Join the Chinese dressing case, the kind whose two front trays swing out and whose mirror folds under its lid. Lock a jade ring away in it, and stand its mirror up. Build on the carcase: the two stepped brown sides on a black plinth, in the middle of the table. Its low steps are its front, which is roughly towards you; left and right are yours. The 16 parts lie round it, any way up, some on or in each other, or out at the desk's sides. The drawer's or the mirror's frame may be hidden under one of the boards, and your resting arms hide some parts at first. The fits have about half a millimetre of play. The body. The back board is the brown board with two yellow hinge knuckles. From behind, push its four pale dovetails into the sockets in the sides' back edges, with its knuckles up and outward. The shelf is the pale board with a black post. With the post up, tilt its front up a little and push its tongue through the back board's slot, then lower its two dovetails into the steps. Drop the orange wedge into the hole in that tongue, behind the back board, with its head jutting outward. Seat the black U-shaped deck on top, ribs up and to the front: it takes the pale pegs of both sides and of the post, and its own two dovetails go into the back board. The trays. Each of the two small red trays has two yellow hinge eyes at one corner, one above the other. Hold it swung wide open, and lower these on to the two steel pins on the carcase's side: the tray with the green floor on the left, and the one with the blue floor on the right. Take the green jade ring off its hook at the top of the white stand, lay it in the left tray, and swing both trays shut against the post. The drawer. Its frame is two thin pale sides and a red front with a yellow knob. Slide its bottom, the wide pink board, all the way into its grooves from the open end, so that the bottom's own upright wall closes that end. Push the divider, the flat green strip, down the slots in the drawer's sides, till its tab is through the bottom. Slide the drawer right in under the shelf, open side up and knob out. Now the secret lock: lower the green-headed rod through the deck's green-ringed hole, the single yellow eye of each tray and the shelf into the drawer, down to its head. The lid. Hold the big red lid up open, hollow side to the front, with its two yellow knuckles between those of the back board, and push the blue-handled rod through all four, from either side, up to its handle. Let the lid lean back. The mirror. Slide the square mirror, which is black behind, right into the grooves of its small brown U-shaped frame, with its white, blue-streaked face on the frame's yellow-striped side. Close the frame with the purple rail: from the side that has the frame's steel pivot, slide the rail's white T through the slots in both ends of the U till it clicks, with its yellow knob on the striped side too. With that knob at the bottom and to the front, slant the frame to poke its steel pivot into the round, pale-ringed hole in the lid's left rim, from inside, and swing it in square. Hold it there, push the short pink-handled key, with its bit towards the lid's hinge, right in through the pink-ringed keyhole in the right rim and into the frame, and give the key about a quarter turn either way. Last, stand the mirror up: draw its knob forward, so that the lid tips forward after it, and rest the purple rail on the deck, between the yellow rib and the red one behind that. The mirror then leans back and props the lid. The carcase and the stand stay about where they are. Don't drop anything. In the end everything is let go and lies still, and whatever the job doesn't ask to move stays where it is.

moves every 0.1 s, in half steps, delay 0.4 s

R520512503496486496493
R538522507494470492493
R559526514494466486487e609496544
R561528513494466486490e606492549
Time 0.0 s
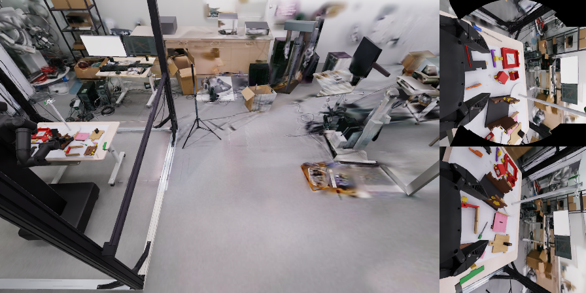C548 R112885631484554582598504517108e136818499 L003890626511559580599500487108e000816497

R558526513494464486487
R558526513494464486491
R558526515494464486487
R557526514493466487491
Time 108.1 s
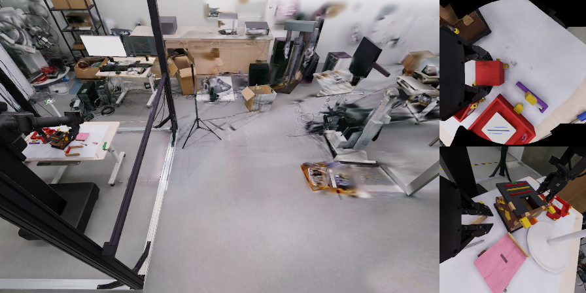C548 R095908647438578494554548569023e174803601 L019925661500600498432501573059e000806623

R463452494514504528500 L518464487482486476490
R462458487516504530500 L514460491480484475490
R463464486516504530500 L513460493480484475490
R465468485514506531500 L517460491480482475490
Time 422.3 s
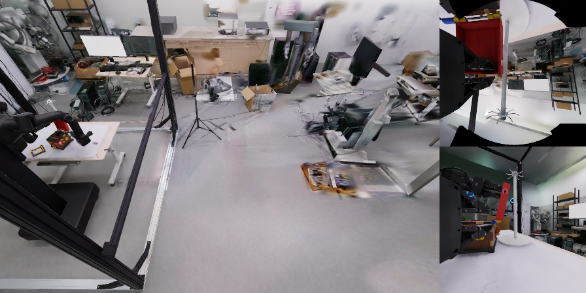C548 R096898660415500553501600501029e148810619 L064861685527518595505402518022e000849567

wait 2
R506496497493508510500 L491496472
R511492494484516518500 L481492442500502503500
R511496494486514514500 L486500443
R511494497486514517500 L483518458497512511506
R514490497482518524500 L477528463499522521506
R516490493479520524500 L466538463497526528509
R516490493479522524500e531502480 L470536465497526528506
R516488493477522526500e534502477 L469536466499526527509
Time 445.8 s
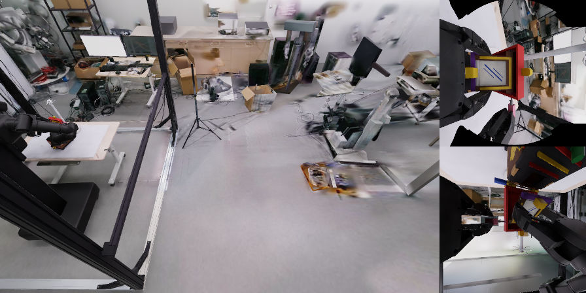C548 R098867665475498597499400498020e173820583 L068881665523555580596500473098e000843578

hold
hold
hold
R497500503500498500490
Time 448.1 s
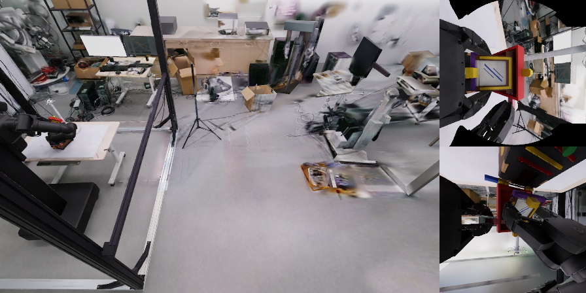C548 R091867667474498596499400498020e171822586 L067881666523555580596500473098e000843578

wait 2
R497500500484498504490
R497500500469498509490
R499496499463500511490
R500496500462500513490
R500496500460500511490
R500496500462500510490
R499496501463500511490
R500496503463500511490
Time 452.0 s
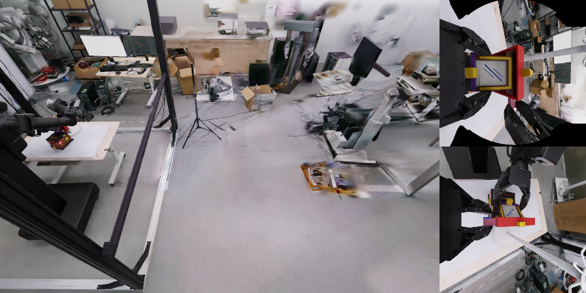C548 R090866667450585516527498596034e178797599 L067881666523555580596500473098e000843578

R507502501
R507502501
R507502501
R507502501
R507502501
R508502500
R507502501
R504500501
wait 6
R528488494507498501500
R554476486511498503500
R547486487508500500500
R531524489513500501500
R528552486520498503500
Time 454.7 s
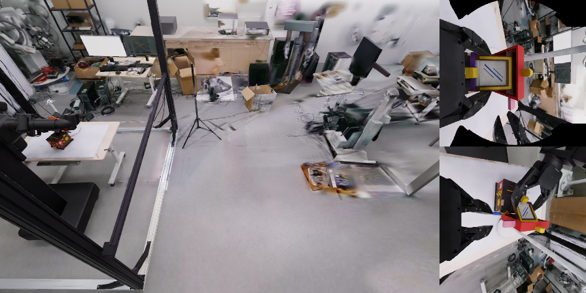C548 R102880664447576538526472593035e187794581 L067881666523555580596500473098e000843578

R497562480507498501500
R497560483508500500500e489540489
R494564492516498501500e482550487
R494578480513498504500
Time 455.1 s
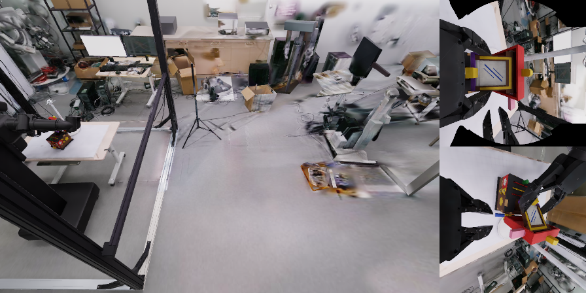C548 R102893662445571545525463589035e186801579 L067881666523555580596500473098e000843578

R500558486508500503500
R499550484507500501500
R496542490508498500500
R496544487506498500500
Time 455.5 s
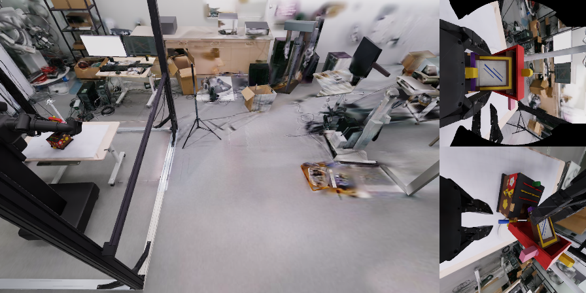C548 R101904661444565551525454585035e183808578 L067881666523555580596500473098e000843578

R497534492506498503500
R499530490504500501500
R500526492503500500500
R496520490503498500500
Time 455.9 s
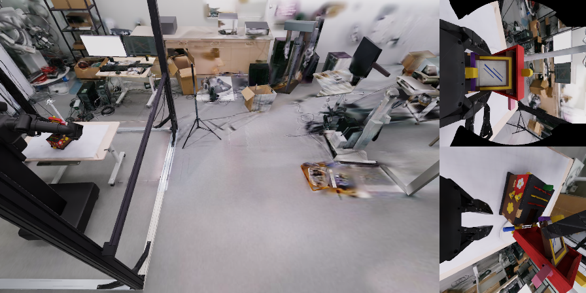C548 R100912661443561555525449582035e180814577 L067881666523555580596500473098e000843578

R497518494
R496518493503500500500
R497518494
R497516492
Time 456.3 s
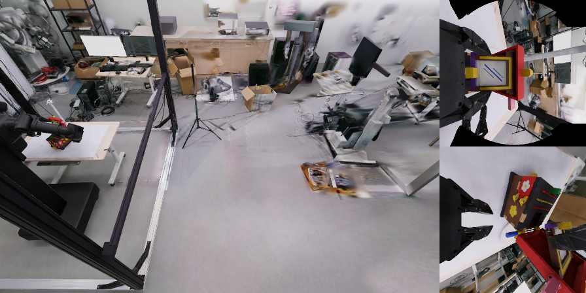C548 R101915660442559557525447581035e178817577 L067881666523555580596500473098e000843578

R499508493
R497502494
R497502494
R497502494
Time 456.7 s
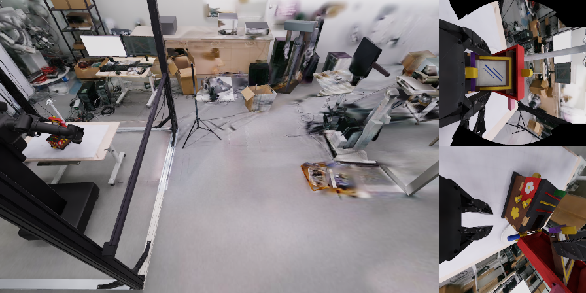C548 R100918660443558558525446580035e176819577 L067881666523555580596500473098e000843578

R497502494
R497502494
R497504494
R497504494
R497502497
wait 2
L497502486511500497490
L491504472521498493490
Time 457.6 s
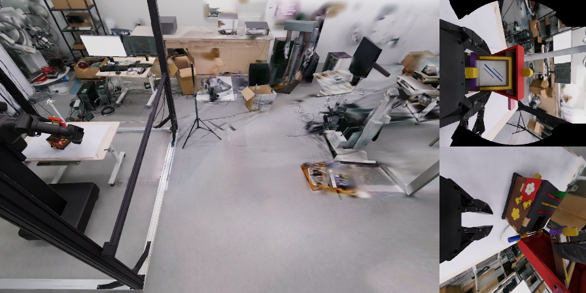C548 R100918660443558557525446580035e176819577 L067881666523555580596500473098e000843577

L489514463525498491490
L490516468527500493490
L494514477516500496490
L494514483514500497490
L494510489518500496490
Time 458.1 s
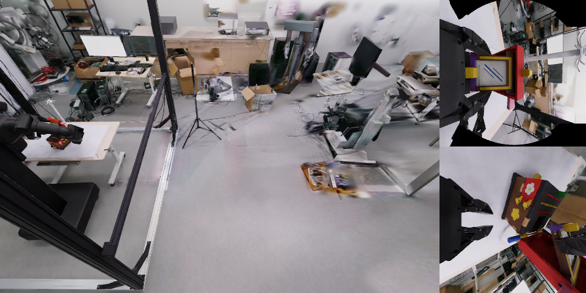C548 R100918659443558557525446580035e176819577 L066881662524543587596500474098e000843572

L494514483517500497490
L496510490511500497490
L499508493511500497490
L500506494516500496490
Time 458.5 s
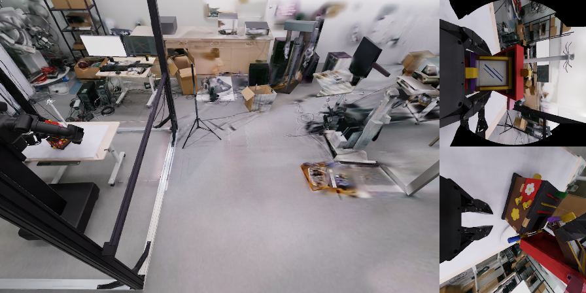C548 R100918659442558557525446580035e176819577 L065884657525529592596500474098e000844566

L497510492516500496490
L497510492514500497490
L499506496508500497490
hold
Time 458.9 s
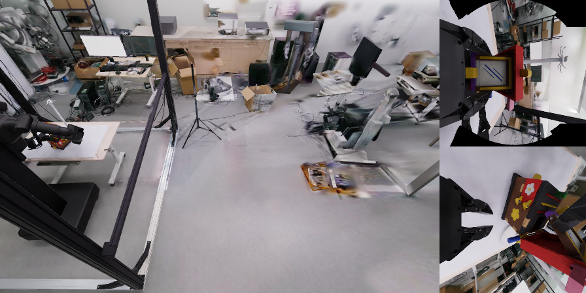C548 R100918659442558557525446580035e176819577 L064885656526520594596500474098e000845563

L503498503
L503496503
L500496503
L500496503
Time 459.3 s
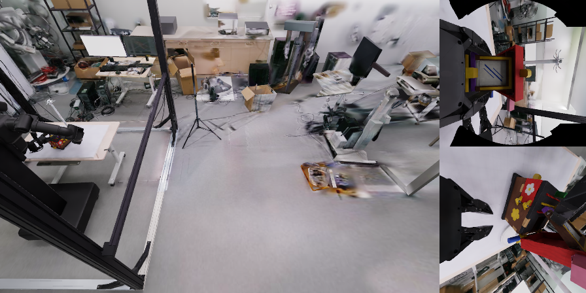C548 R100918659442558557525446580035e176819577 L064887654526514596597499474098e000846562

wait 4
L500502500506500500490
L499504499513500499490
L497508497514500497490
L497510494513500496490
L499508496508500497490
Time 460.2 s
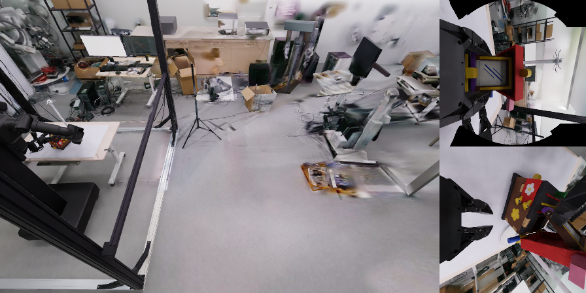C548 R100918659442558557525446580035e176819577 L064887655526512596596500474098e000846562

hold
hold
hold
hold
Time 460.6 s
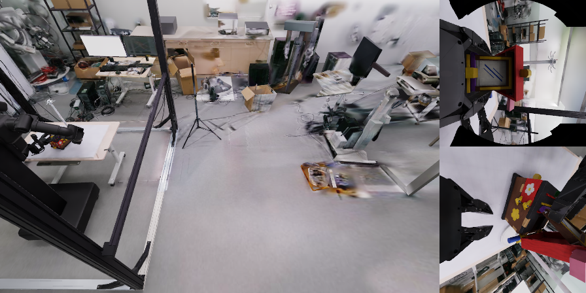C548 R100918659442558557525446580035e176819577 L064888654527503596596500473098e000847561

hold
hold
hold
hold
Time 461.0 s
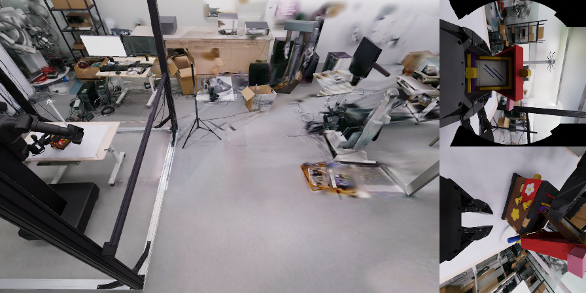C548 R100918659442558557525446580035e176819577 L064888654527503596596500473098e000848561

L500500500500500500514
L500500500500500500512
L500500500500500500510
L499500501500500500506
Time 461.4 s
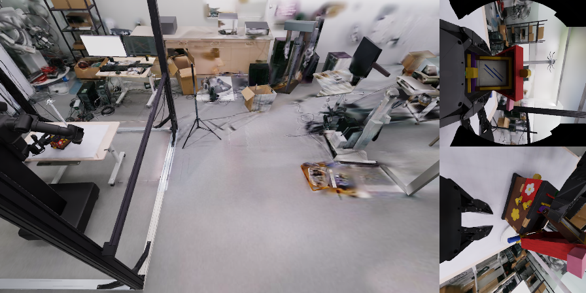C548 R100918659442558557525446580035e176819577 L064888654527503596596500473098e000848561

hold
hold
hold
hold
